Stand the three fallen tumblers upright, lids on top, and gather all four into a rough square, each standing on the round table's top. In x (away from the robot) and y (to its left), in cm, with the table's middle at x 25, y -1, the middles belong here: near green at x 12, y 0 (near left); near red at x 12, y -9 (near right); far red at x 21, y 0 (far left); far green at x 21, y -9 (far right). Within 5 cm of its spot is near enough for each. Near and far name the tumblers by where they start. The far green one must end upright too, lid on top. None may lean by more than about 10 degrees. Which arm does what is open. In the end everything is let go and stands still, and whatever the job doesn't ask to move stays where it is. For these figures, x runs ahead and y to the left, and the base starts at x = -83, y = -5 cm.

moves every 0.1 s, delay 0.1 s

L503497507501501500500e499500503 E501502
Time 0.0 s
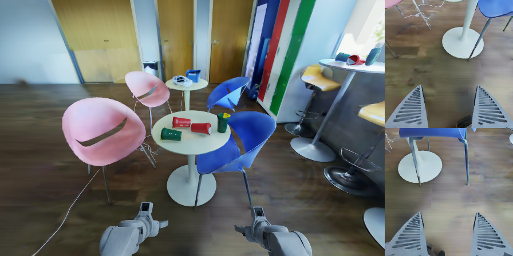C533 R572713348504587550600496499119e557608230 L453710351502585552600498499119e441608232 E500533

L513486525504506499500e495500512
L528471549509512497500e490500524
L538455569513517497500e485498536
L546441580516522498500e481494547
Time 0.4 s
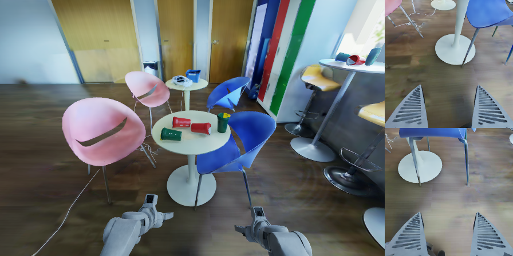C533 R572713348504587550600496499119e557608230 L465700367514580559599495484119e438607240 E500533

L551429582518526499500e478489555
L553422576518530501500e475483560
L550420565516532504500e474475564
L540423552515533508500e473468564
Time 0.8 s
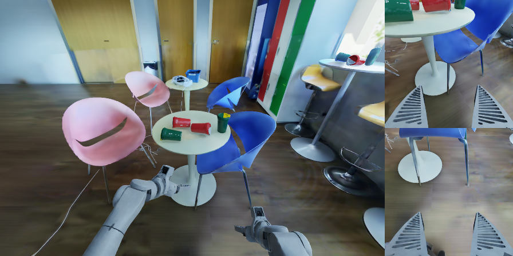C533 R572713348504587550600496499119e557608230 L489672395541565564583502444119e429601261 E500533

L526430539513533511500e472460561
L509440527510532514500e472454557
L490450518506529517500e474450551
L472459511504526519500e476448543
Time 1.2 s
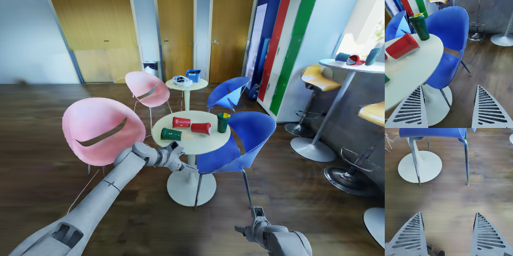C533 R572713348504587550600496499119e557608230 L498650403557567547546522414119e419585283 E500533

L458465506502522520500e477448534
L448470503500517519500e479451526
L444473502499512517500e482456519
L447477501498509515500e486463513
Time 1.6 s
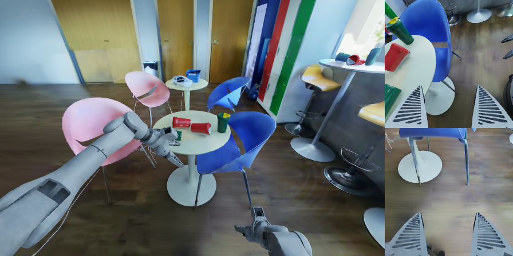C533 R572713348504587550600496499119e557608230 L481639402549581531515528405119e411568294 E500533

L457482500498506512500e490472509
L472488501499503507500e494483504
L487495502e496493501
L495500501
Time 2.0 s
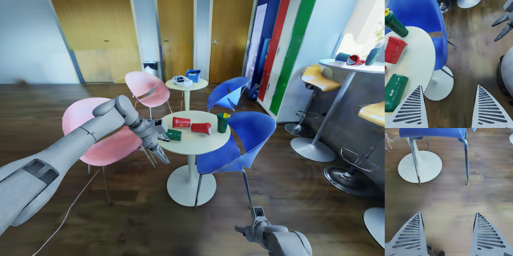C533 R572713348504587550600496499119e557608230 L470634401542587527506527404119e408560297 E500533

L497500500
L498501500
L498501500
hold
R495496507501498501500e501500503
R480483528504493502500e505502511
R460464554508487504500e510503523
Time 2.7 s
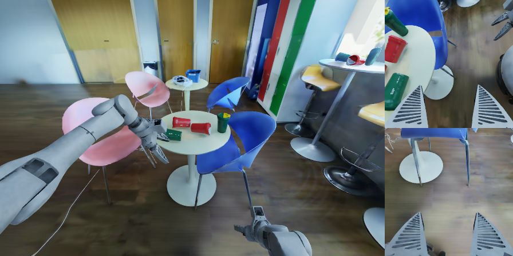C533 R569711352501586552600497503119e558608233 L469634401541587527506527404119e408559297 E500533

R441445573511481505500e515503535
R428428581513475505500e520502546
R422416578513470503500e525498554
R423410566512468500500e529493561
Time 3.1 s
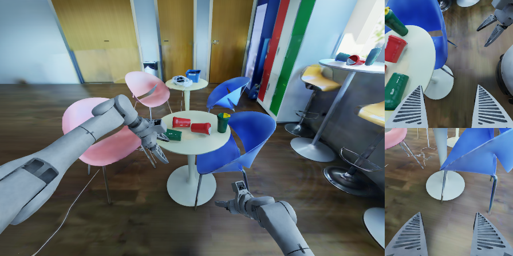C533 R538685380474576560593503537119e565608248 L469634401541587527506527404119e408559297 E500533

R431411551511467497500e531487564
R443417534509467494500e534480565
R462428518506469491500e536473563
R482440507503472488500e536466559
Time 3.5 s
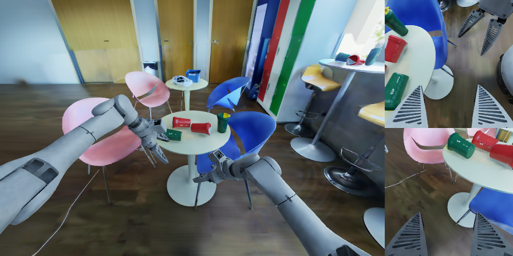C533 R510655390451572549565493576119e577601271 L469634401541587527506527404119e408559297 E500533

R502452500501476486500e535462553
R519460497499481485500e534459546
R530468496498486485500e531459538
R536472496497490487500e527462530
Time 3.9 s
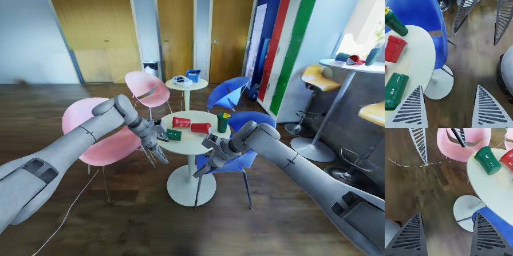C533 R512641386454583531537486592119e589588289 L469634401541587527506527404119e408559297 E500533

R536477496497493489500e522467522
R530483498497496491500e517474515
R519489500498498495500e510483509
R510493502e505492504
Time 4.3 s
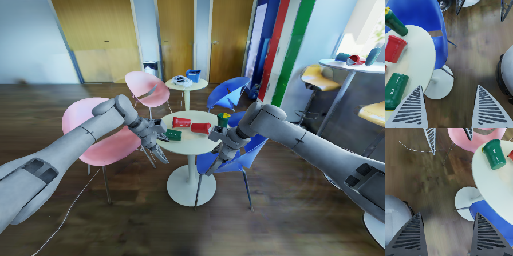C533 R523635384462589524528486595119e596578296 L469634401541587527506527404119e408559297 E500533

R504499500
R501501498
R500501498
R500501498
R499501498
hold
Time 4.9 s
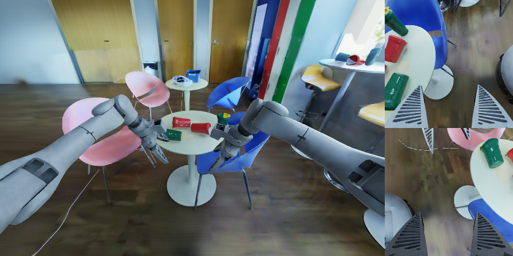C533 R524634384462589524528486595119e597577297 L469634401541587527506527404119e408559298 E500533

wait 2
B505500499
B510500499
B515500500
B519500500
B521500500
B522500500
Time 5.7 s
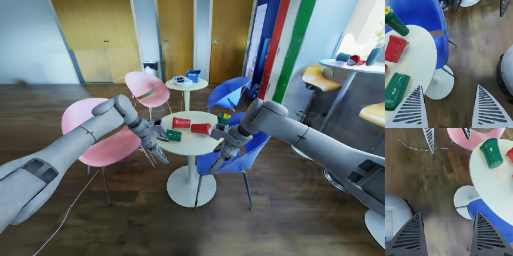C533 R523636384462589524529486595119e595578297 L468636403541587526505527404119e406561299 E500533

B523500500
B523500500
B523500500
B523500500
